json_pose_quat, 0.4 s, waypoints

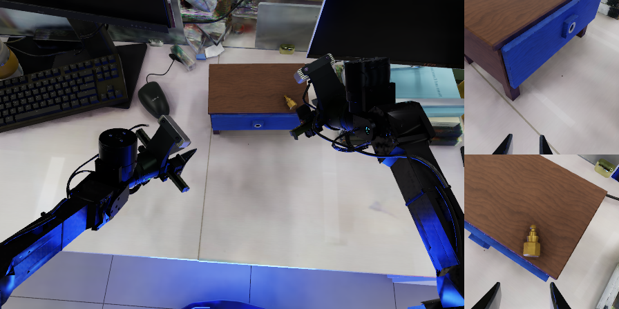R 496 -132 176, 52 38 -76, 60 -80 1, 38. L 423 112 93, 60 -63 -50, -72 -69 1, 20. Camera 145 -5 769, 37 3 -93, 7 -100 0
{"right": {"position": [0.496, -0.132, 0.176], "rotation": [0.106, -0.890, -0.298, -0.328], "gripper": 0.038}, "left": {"position": [0.423, 0.112, 0.093], "rotation": [0.200, 0.796, -0.340, 0.459], "gripper": 0.020}}

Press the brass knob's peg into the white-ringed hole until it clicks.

{"right": {"position": [0.528, -0.114, 0.130], "rotation": [0.100, -0.897, -0.277, -0.331]}}
